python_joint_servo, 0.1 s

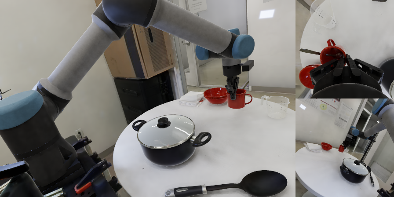R joints -202 -34 66 -122 -90 59, 774 -171 131, -1 0 -100, -99 -15 1, 5. Camera 62 -522 467, 51 79 -33, 77 -60 -24
arm.servo_j([-3.528, -0.595, 1.160, -2.131, -1.570, 1.034])
arm.gripper.move(0.005)

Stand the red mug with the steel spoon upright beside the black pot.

arm.servo_j([-3.523, -0.606, 1.179, -2.141, -1.570, 1.038])
arm.gripper.move(0.000)
